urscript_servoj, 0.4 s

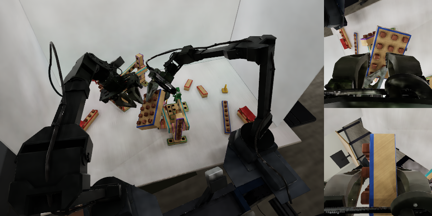R joints 22 19 13 60 80 -5, 283 33 250, -43 74 -51, -18 -62 -76, 43. L joints -15 -20 26 -34 84 11, 216 108 342, -14 -53 -83, 34 76 -55, 26. Camera -220 190 828, 60 -24 -76, -38 -92 -1
servoj([0.3804, 0.3289, 0.2189, 1.0526, 1.3881, -0.0873]) # right
rq_move(94) # right
servoj([-0.2624, -0.3412, 0.4569, -0.6013, 1.4744, 0.1918]) # left
rq_move(159) # left

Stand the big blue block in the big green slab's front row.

servoj([0.2573, 0.1523, 0.3692, 0.9735, 1.0889, -0.0061]) # right
rq_move(255) # right
servoj([-0.2192, -0.5053, 0.4382, -0.1346, 1.5429, -0.0343]) # left
rq_move(155) # left
